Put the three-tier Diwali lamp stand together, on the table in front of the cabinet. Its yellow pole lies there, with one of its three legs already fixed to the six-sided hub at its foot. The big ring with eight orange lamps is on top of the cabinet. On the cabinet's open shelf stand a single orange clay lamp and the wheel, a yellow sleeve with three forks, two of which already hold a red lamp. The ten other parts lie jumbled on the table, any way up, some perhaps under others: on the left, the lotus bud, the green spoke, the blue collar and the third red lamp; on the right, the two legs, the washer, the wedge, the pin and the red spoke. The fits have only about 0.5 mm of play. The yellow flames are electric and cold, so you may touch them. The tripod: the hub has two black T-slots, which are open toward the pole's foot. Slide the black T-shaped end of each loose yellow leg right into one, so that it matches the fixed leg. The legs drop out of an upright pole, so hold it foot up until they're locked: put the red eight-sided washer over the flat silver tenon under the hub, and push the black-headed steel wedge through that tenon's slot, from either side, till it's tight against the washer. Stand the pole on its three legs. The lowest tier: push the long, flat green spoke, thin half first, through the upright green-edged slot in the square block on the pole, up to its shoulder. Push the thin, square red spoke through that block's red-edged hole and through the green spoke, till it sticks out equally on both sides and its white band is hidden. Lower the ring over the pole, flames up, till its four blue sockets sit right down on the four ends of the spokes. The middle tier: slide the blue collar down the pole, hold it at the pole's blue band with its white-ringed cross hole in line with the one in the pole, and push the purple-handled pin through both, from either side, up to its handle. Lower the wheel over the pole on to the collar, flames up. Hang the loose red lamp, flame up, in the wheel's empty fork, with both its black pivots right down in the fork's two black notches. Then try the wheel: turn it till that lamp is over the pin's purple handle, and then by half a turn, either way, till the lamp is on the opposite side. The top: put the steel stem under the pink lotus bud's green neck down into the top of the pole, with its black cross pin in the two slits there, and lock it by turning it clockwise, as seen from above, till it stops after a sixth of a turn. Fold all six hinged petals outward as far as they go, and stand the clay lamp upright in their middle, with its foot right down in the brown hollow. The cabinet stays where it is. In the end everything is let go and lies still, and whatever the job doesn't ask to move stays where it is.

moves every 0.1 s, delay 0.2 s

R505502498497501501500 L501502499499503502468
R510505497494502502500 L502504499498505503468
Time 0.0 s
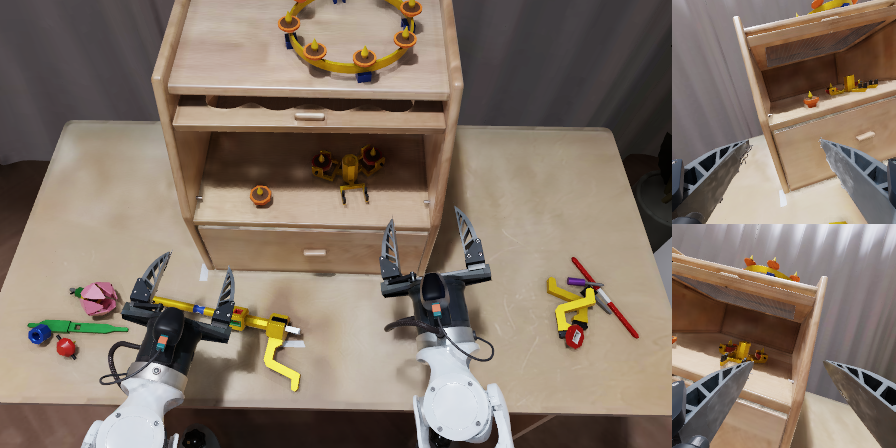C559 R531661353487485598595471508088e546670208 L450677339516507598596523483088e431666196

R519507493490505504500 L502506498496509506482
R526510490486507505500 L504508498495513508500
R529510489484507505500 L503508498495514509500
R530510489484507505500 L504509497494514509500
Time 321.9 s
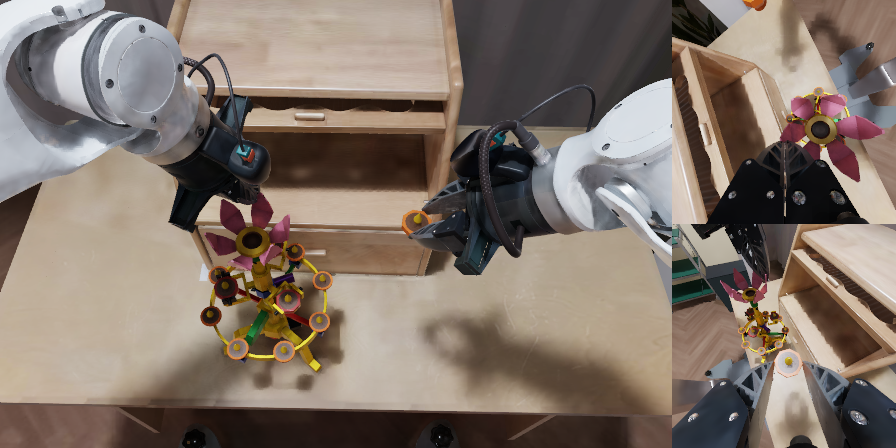C559 R522629326441576526541501591034e607586246 L476630337529594518462529412000e397571275

L504501499
L503502499
L503502499
L502501499
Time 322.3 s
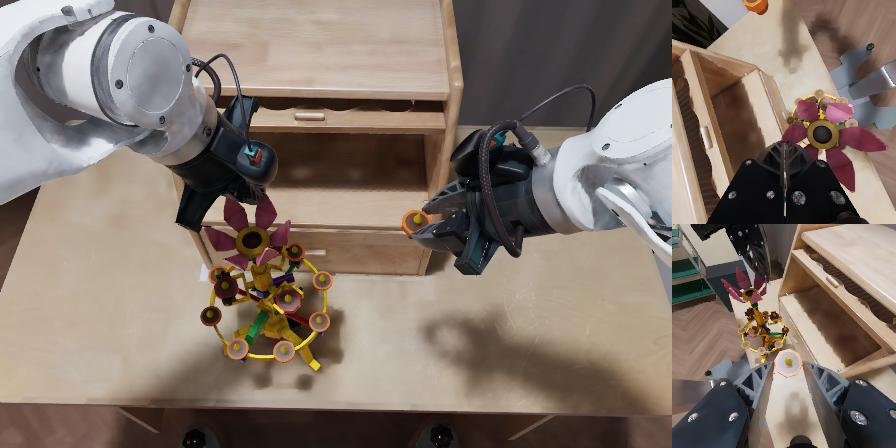C559 R522629326441576526541501591034e607586246 L478630337529594518462529412000e398571275

L502501499
L502501499
L501501499
hold
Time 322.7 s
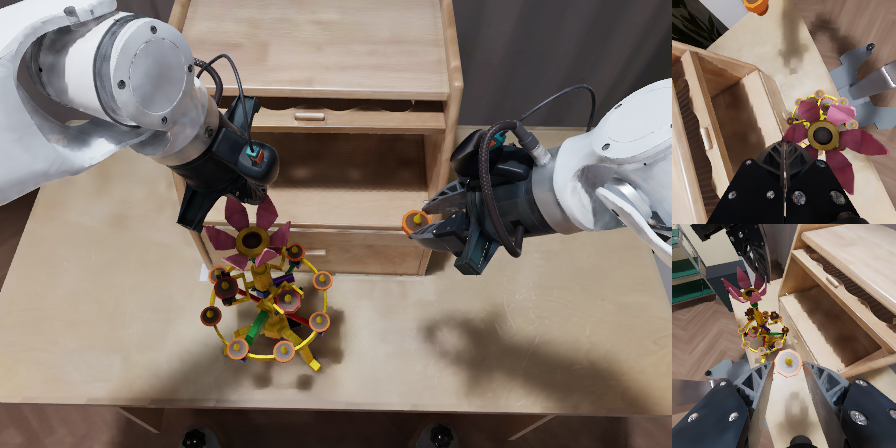C559 R522629326441576526541501591034e607586246 L478630337530594518462529412000e398571275

L499496499
L497491499
L495481494500500499540
L494474488500500499540
L495473480501500500538
L496475476501500500518
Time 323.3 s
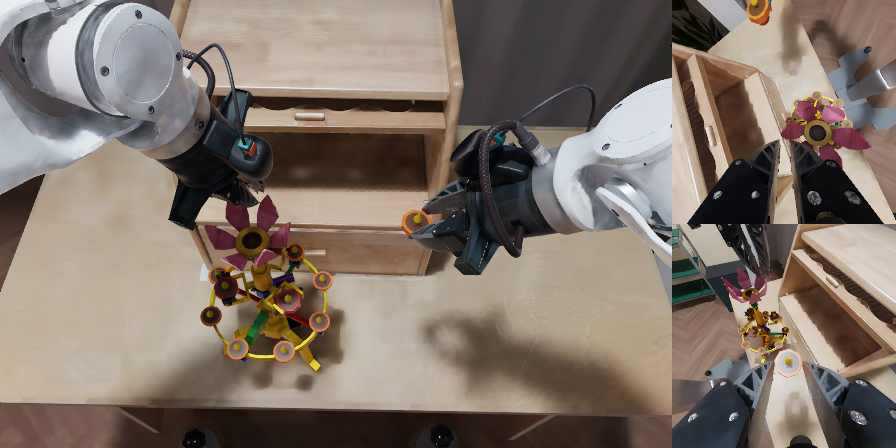C559 R522629326441576526541501591034e607586246 L477625334530594517462528412022e397569273

L498483480500501500506
L499489487
L499495493
L499497498
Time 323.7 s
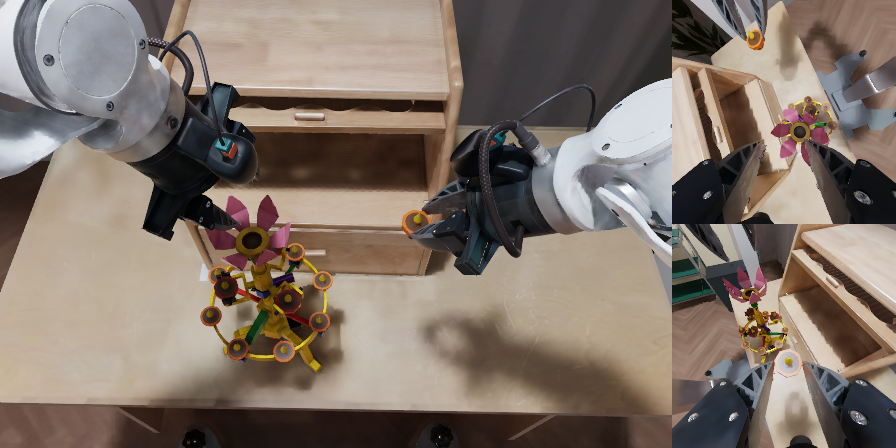C559 R522629326441576526541501591034e607586246 L476617326530594517462529412050e394567268

hold
hold
hold
L500499499500500500460
L500500499500500500460
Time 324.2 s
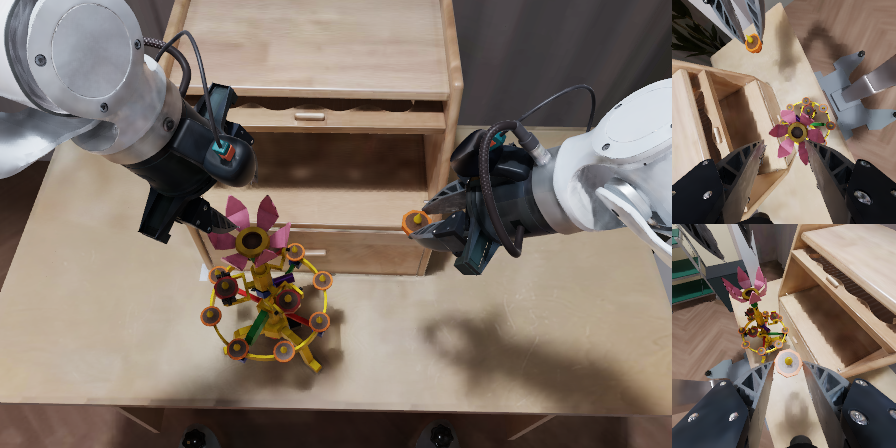C559 R522629326441576526541501591034e607586246 L476616326530594517462529412050e394566268

L500500500500500500471
L500500500500500500490
hold
hold
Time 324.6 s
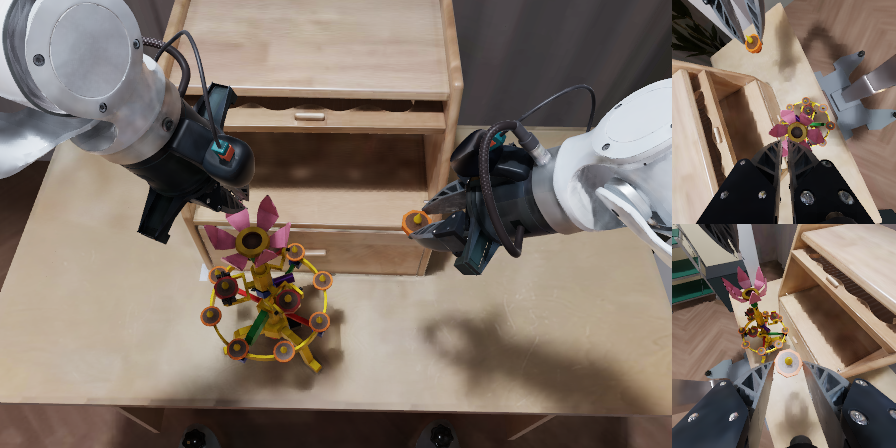C559 R522629326441576526541501591034e607586246 L476616326530594517462529412004e394566268

L500500500500500500505
L500500500500500500505
L500508500
L501516500
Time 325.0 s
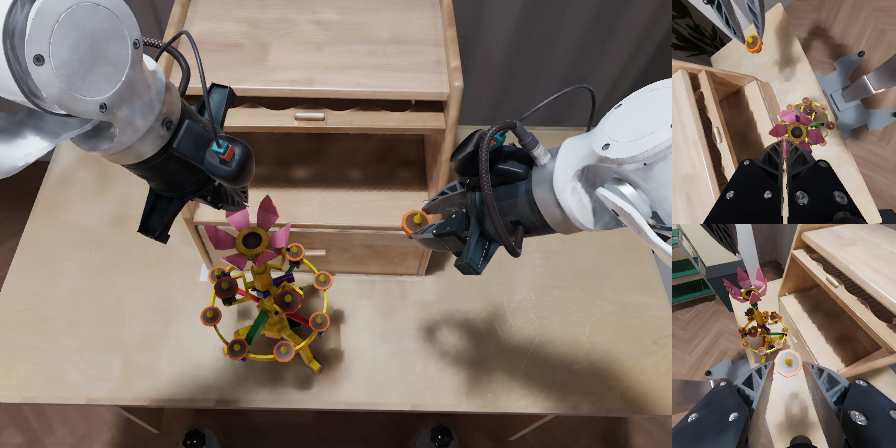C559 R522629326441576526541501591034e607586246 L476616326530594517462529412002e393567268

L500522500
L499522500
L499521500
L500521500
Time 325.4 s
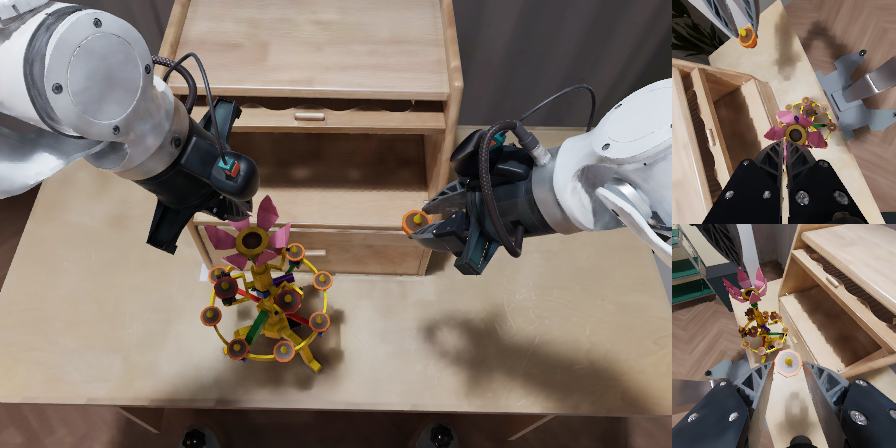C559 R522629326441576526541501591034e607586246 L476622326531594518462529412003e393568269

L507515512
L513509524
L513506526
L511507523
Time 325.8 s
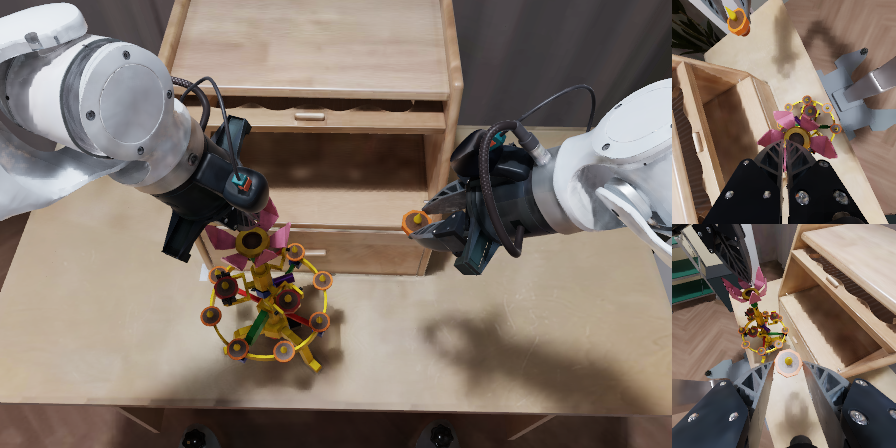C559 R522629326441576526541501591034e607586246 L478628329531594517462529412003e394570271

L506506513
L502503504
L501502502
L501502501
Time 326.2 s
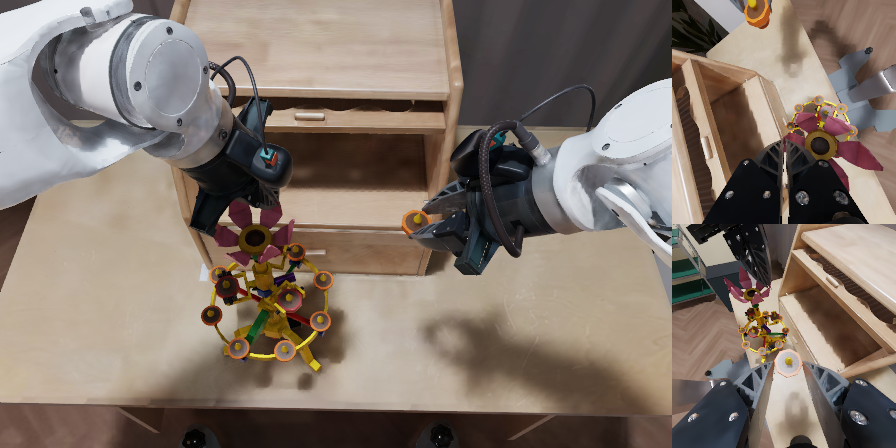C559 R522629326441576526541501591034e607586246 L482630335531594517462528412003e399570276

L492498489
L484494477
L489494482
L494498485
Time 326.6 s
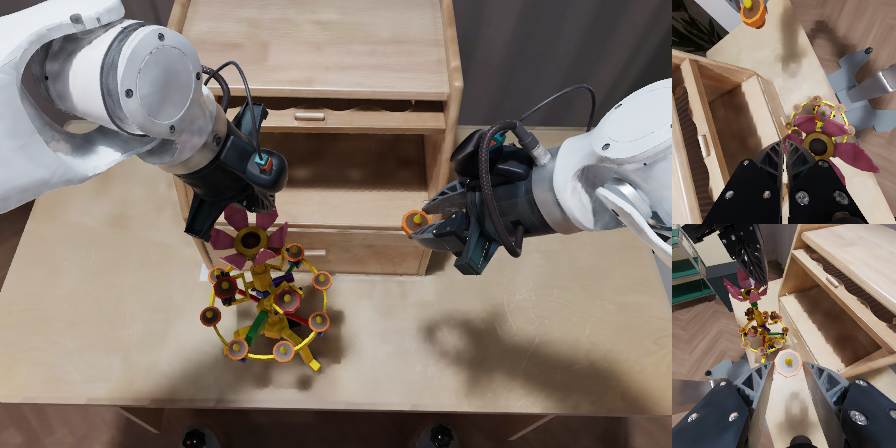C559 R522629326441576526541501591034e607586246 L480629332530594517463529412003e397570275

L492499484
L487501501
L485504519
L485506525
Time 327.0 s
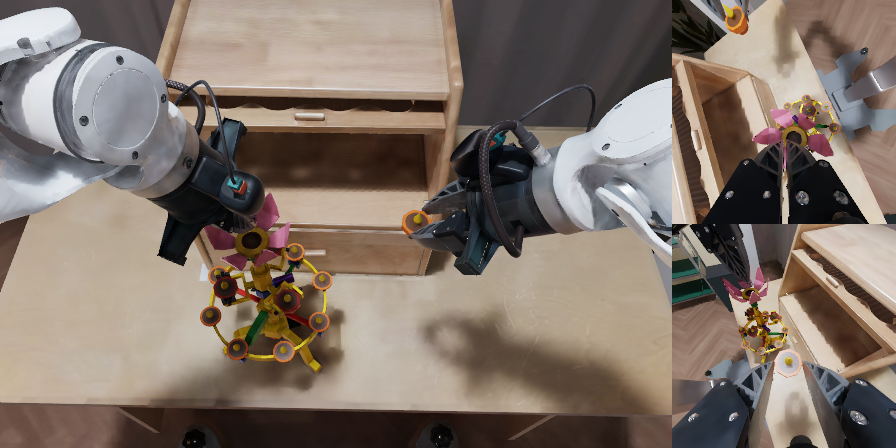C559 R522629326441576526541501591034e607586246 L476628327531594517462529412003e392571270

L487507521
L494506512
L499504504
L501502501
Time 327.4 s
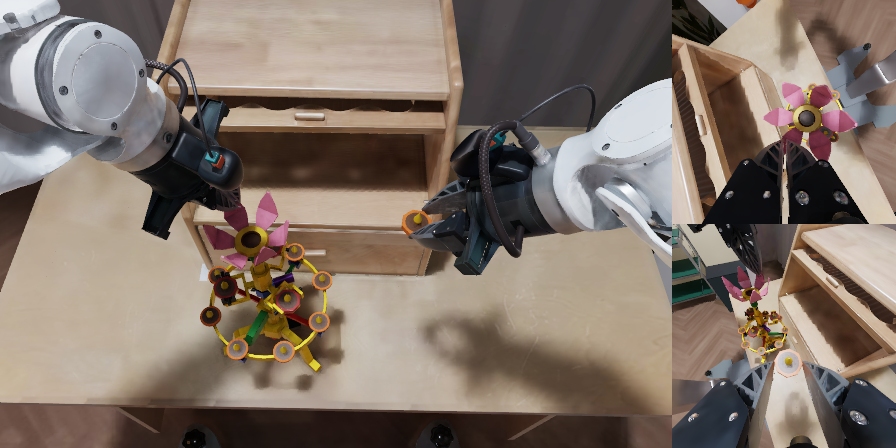C559 R522629326441576526541501591034e607586246 L471630335531594518462529412003e392572271

L500502502
L506498489
L513494475
L511494481
